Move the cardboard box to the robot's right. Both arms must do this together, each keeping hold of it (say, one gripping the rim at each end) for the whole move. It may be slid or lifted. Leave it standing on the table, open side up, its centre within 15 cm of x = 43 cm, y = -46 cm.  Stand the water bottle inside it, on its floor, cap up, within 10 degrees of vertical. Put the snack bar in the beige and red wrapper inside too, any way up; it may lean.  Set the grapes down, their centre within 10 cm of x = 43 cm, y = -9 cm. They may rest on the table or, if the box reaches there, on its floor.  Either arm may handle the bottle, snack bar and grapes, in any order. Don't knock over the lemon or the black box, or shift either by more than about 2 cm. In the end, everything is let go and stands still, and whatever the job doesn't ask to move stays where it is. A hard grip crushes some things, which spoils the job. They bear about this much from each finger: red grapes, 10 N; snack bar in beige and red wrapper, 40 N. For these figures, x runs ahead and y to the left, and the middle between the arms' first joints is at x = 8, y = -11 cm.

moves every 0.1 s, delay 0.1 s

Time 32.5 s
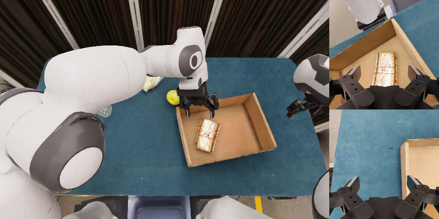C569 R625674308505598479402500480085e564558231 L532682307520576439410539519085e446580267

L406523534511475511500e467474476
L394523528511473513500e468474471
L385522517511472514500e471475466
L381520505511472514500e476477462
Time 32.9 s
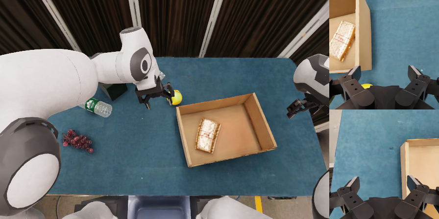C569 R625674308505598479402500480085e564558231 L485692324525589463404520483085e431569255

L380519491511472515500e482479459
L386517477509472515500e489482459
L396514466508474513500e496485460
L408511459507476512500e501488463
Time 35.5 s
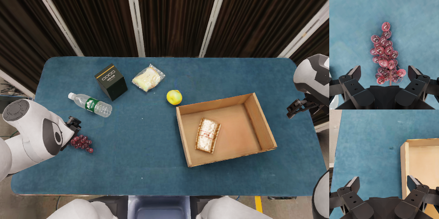C569 R625674308505598479402500480085e564558231 L397707293500600500445500416085e425556225

L500506500
L500506500
L499506500
L499506500499500500500
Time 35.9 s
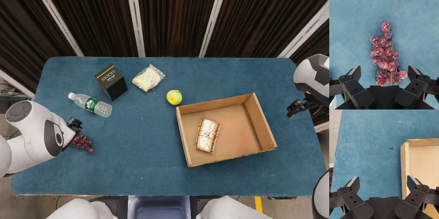C569 R625674308505598479402500480085e564558231 L397709293500600499445500416085e423557227

L500506500
L500506501
L499506500
L499506499
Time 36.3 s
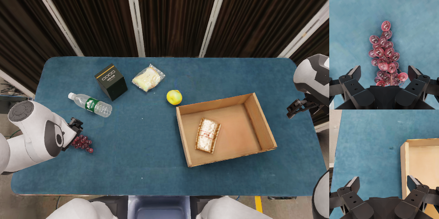C569 R625674308505598479402500480085e564558231 L397711293500600498445499416085e420558230

L499506500
L500506500
L500506500
L499506500
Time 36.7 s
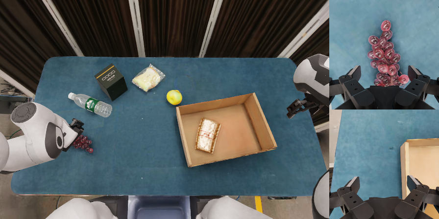C569 R625674308505598479402500480085e564558231 L397713293500600498445499416085e418558232

L498506501
L499506500
L500507500
L500506500
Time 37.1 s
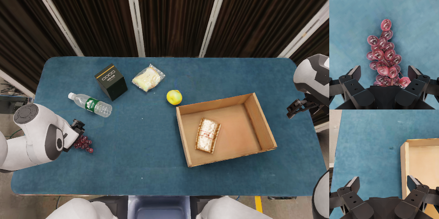C569 R625674308505598479402500480085e564558231 L397716293500600498445499416085e415560235

L499505501
L499506500
L499507500
L500506500
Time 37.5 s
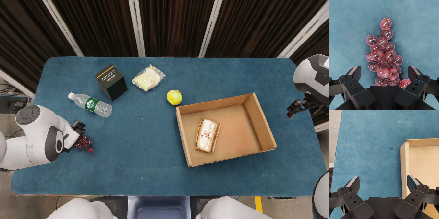C569 R625674308505598479402500480085e564558231 L397719292500600498445499416085e412561237

L500506501
L499506500
L500505500
L500505500
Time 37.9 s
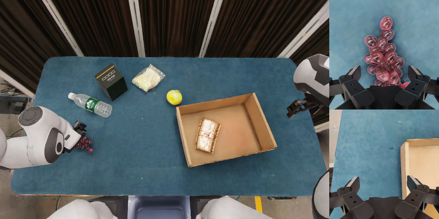C569 R625674308505598479402500480085e564558231 L397721292500600498445499416085e410562240

L499504501
L500503500
hold
hold
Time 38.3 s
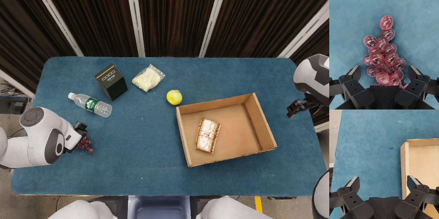C569 R625674308505598479402500480085e564558231 L397723292500600498445499416085e408563241

hold
L499499500501500500473
L499499500501500500473
L500500499500501500476
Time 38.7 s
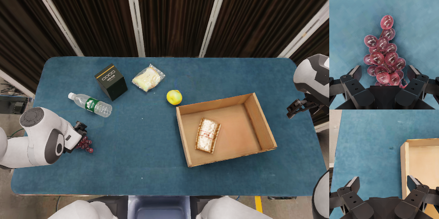C569 R625674308505598479402500480085e564558231 L397723293500600499445499416078e408563241

L500500500500501500485
L500500500500500500494
hold
hold
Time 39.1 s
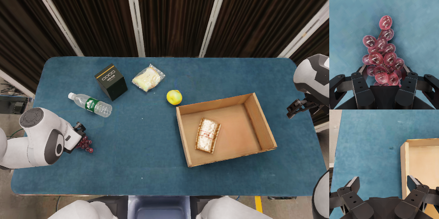C569 R625674308505598479402500480085e564558231 L397723292500600499445499417058e409563241

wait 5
L500496500
L500492500
L499482500
L499476499
L500470498
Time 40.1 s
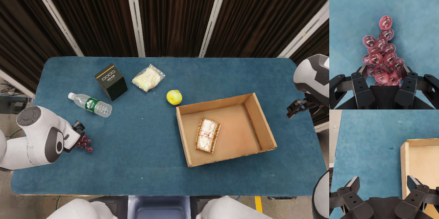C569 R625674308505598479402500480085e564558231 L396719293500600499445500416058e412561237

L501468498
L501480498
L500493498
L500504498
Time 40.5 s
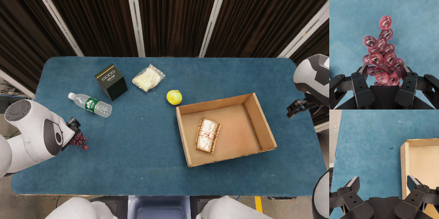C569 R625674308505598479402500480085e564558231 L397708293500600499445499417058e424557227

L499502500
L498499500
hold
hold
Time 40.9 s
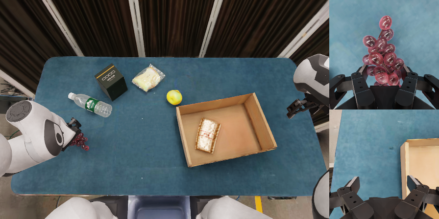C569 R625674308505598479402500480085e564558231 L397709293501600499445500417058e423557228

hold
hold
hold
L509499501
L518498503
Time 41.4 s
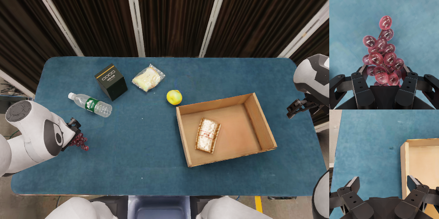C569 R625674308505598479402500480085e564558231 L397709293500600499445499417058e423557228

L529498505
L532498506
L533499505
L533500505
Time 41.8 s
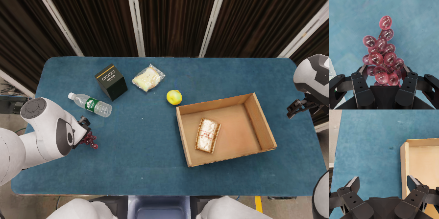C569 R625674308505598479402500480085e564558231 L406708294500600499445499417058e426557227

L533501505
L532501506
L532502507
L533503507
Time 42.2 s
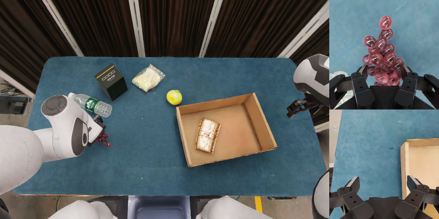C569 R625674308505598479402500480085e564558231 L421708297500600499445499417058e430557227

L534503507
L533503507
L533503507
L532504506
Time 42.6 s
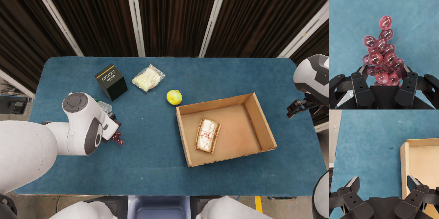C569 R625674308505598479402500480085e564558231 L435709300500600499445499417058e430557230

L532505507
L533505507
L533505507
L533505506500499500500
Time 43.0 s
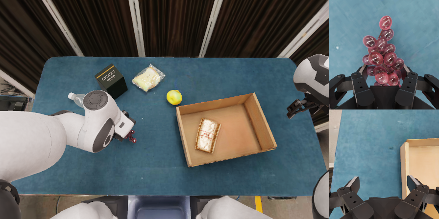C569 R625674308505598479402500480085e564558231 L449711302500600499445499417058e429559235

L532506506
L532507507
L531508507
L531509507
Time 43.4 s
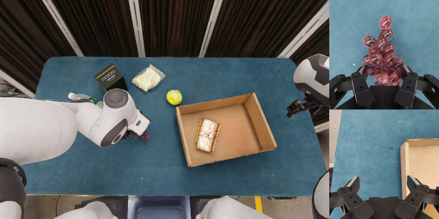C569 R625674308505598479402500480085e564558231 L462713304500600499446499416058e427562243

L530510506
L527510505
L517507504
L513507504
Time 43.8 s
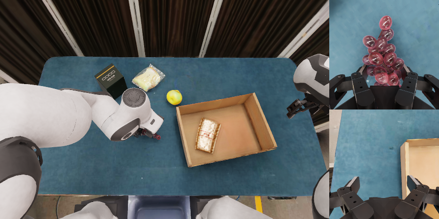C569 R625674308505598479402500480085e564558231 L474716306500600499446499416058e429566251

L512508503
L513509502
L509507502
L505505502
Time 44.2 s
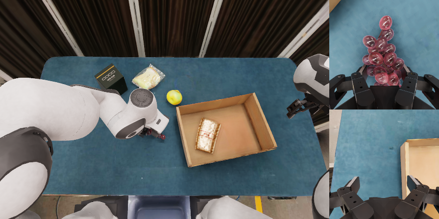C569 R625674308505598479402500480085e564558231 L479719307500600499446499416058e430568255

L504506501
L506507500
L505506502
L503506502
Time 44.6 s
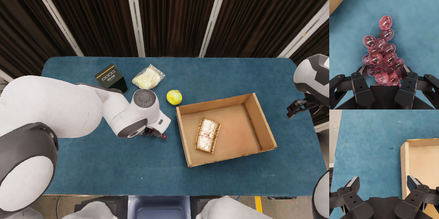C569 R625674308505598479402500480085e564558231 L480721308499600499446499416058e431569257

L502507501
L502506500
L502503500
hold
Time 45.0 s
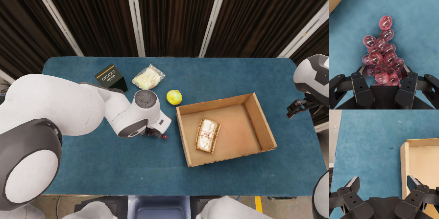C569 R625674308505598479402500480085e564558231 L481722308499600499446499416058e431571259

hold
hold
L501501500500500500527
L501501500500500500527
L500501500500500500524
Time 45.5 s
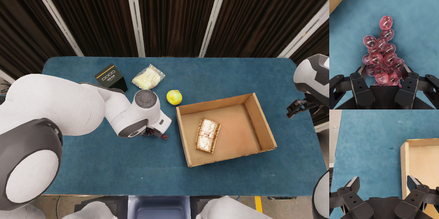C569 R625674308505598479402500480085e564558231 L481722308499600499446499416065e432571259

L500501500500500500516
L500501500500500500507
hold
hold
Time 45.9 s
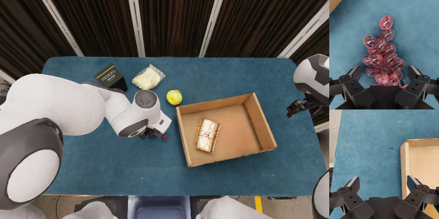C569 R625674308505598479402500480085e564558231 L481723308500600499446499416085e432571259

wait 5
L500489500
L500478500
L499463499
L498458497
L499458497
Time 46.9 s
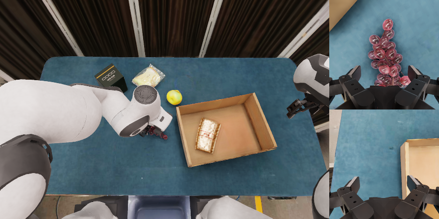C569 R625674308505598479402500480085e564558231 L481715309499600500446499416085e431567252

L499459497
L499477497
L499493497
L499505497
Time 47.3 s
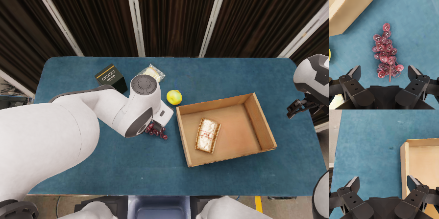C569 R625674308505598479402500480085e564558231 L481699309499600500446499416085e434559235

L499503500
hold
hold
hold
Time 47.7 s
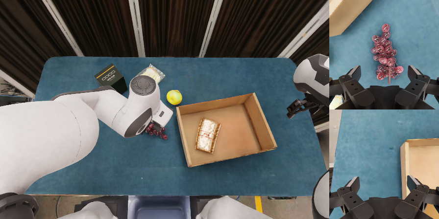C569 R625674308505598479402500480085e564558231 L481700308500600499446499416085e434559236

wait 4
L491497500499499498500
L482494501498499496500
L471492502498499495500
L469492502497498494500
L469492503497498494500
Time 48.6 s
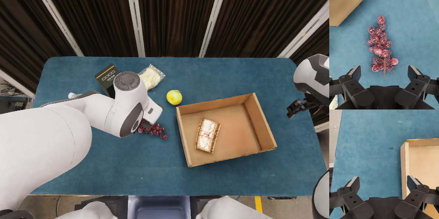C569 R625674308505598479402500480085e564558231 L474698309504600497447500415085e435558232

L468492506497499494500
L468494507497499494500
L469495508496499493500
L468495509496499493500
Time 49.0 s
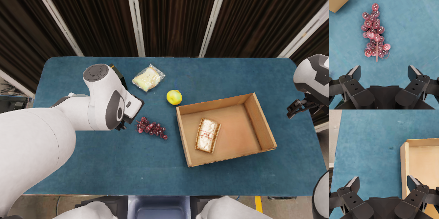C569 R625674308505598479402500480085e564558231 L459695311513599492450500413085e434557228

L469495510497499493500
L470497511497498493500
L470498511497498494500
L470498513496499494500
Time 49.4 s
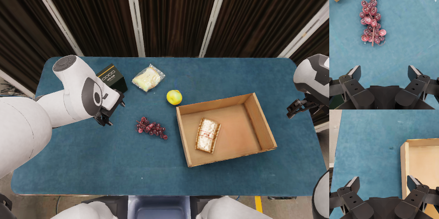C569 R625674308505598479402500480085e564558231 L445693315523597489453501412085e429558230

L469498513497499494500
L469499514497499493500
L468500514497499494500
L469500515496499494500
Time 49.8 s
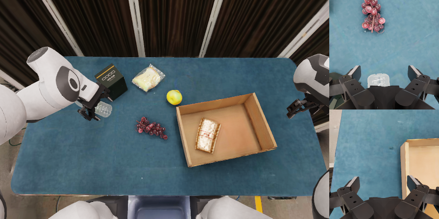C569 R625674308505598479402500480085e564558231 L432692320532594485455501411085e422559236

L469500516496499494500
L470501516496499494500
L469503516497499494500
L470503517497499494500
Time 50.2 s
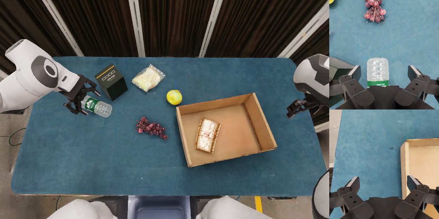C569 R625674308505598479402500480085e564558231 L419692326541589482458501409085e411564243

L469503517496499494500
L470504518496499494500
L471505520496499494500
L473505518497499496500
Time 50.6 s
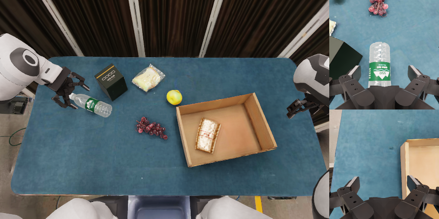C569 R625674308505598479402500480085e564558231 L407693333549584479460500408085e401570251

L477504515498500497500
L483503511
L491503506499500499500
L491504505
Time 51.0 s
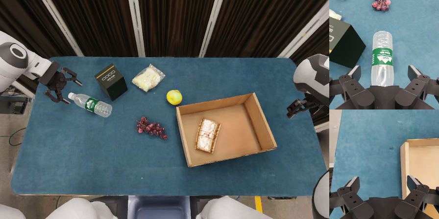C569 R625674308505598479402500480085e564558231 L398694338553582478461500408085e394577256

L491504506
L489504507
L492504505
L493504504
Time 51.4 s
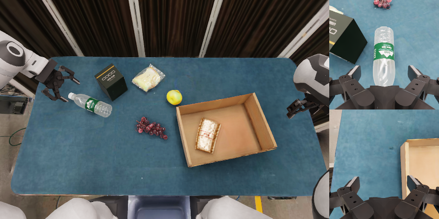C569 R625674308505598479402500480085e564558231 L395695341554581478461500408085e392579258

L493504504
L492504504
L493504504
L496503502
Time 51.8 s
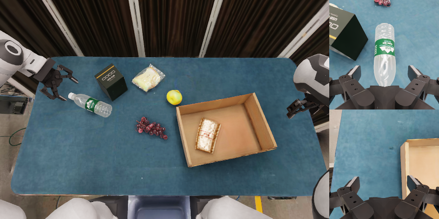C569 R625674308505598479402500480085e564558231 L393695342554581478461500408085e391581259

L498503501
L499503500
L498503500
L498503500
L498503500
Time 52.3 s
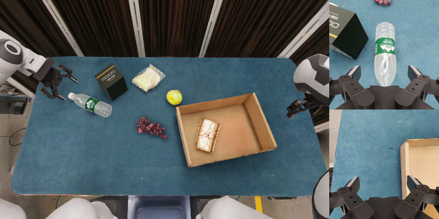C569 R625674308505598479402500480085e564558231 L392696343553581478461500408085e391582259

hold
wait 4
L501502499
L501504498
L502507498
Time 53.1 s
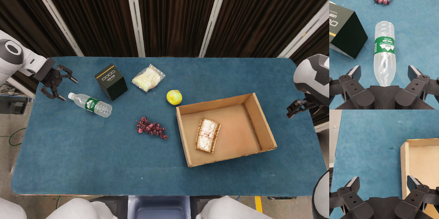C569 R625674308505598479402500480085e564558231 L392696343553581477461499408085e391582260

L502508499
L502506499
L502505499
L503505499
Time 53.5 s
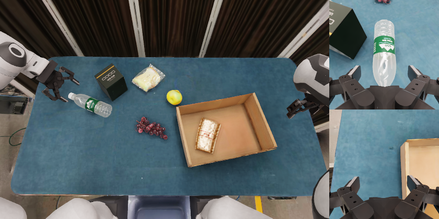C569 R625674308505598479402500480085e564558231 L393699342553581477461499408085e390583260

L503506499
L503506499
L502506499
L502505499
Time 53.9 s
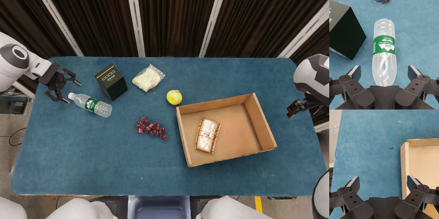C569 R625674308505598479402500480085e564558231 L394701341553581477461499408085e390583261

L503506499
L504506498
L503505498
L503505499
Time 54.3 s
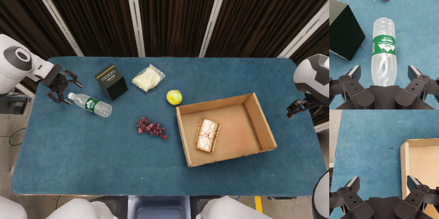C569 R625674308505598479402500480085e564558231 L395703341553582477461499408085e391583261

L503505500500500501500
L504505499
L504506499
L503506498
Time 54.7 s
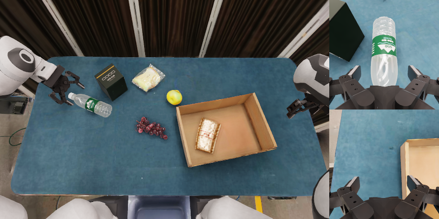C569 R625674308505598479402500480085e564558231 L397705340552582476461499408085e391583261

L502505499
L503505499
L503505499
L503505499
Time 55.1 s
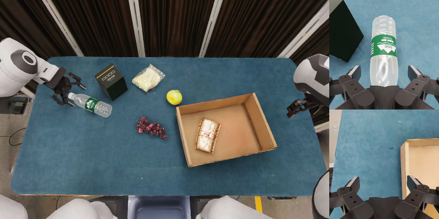C569 R625674308505598479402500480085e564558231 L398707340552582476461498408085e391584262

L503506499
L504505499
L504505499
L504505499
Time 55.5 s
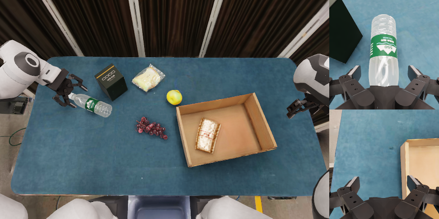C569 R625674308505598479402500480085e564558231 L399710339552582476461498408085e391584262

L504505499
L503505499
L504505499
L504505499
